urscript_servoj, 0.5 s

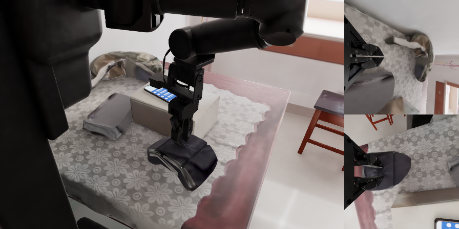R joints 86 -101 -45 -148 -53 67 -3, 155 -289 151, 0 0 -100, 97 -24 0, 26. L joints 43 23 -3 -129 29 26 24, 297 264 113, 73 6 -68, 9 -100 0, 3. Camera -463 -568 749, 72 37 -59, 46 -89 1
servoj([1.5058, -1.7659, -0.7941, -2.5871, -0.9224, 1.1625, -0.0589]) # right
rq_move(190) # right
servoj([0.7588, 0.3999, -0.0498, -2.2485, 0.4985, 0.4507, 0.4164]) # left
rq_move(248) # left

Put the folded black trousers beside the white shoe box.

servoj([1.6507, -2.1532, -0.9943, -2.4212, -1.2854, 1.1572, -0.3174]) # right
rq_move(255) # right
servoj([0.8247, 0.3977, -0.0056, -2.3068, 0.5008, 0.4096, 0.4230]) # left
rq_move(246) # left
